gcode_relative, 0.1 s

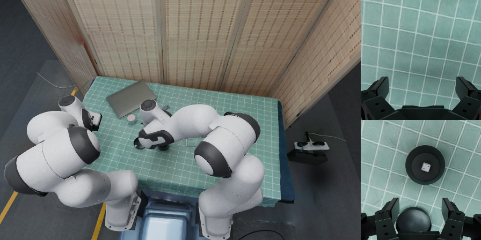R 335 120 120, -1 1 -100, -98 -18 0, 55. L 320 464 133, 0 0 -100, -100 -1 0, 85. Camera -137 -45 1171, 49 2 -87, 8 -100 2

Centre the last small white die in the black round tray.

T1 G91 G1 X-0.8 Y11.7 Z-4.0 A-0.1 B0.1 C4.0 S60.2
